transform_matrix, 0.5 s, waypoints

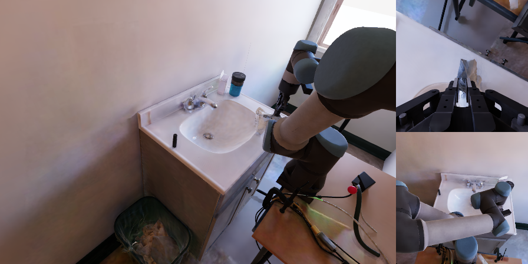R 228 -144 114, -1 1 -100, -47 88 1, 11. Camera 28 716 626, 44 -61 -65, -74 -66 12
matrix: -0.883 -0.469 -0.006 0.228 -0.469 0.883 0.010 -0.144 0.001 0.011 -1.000 0.114; gripper: 0.011

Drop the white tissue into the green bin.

matrix: -0.883 -0.469 -0.003 0.261 -0.469 0.883 0.002 -0.019 0.002 0.003 -1.000 0.219; gripper: 0.000
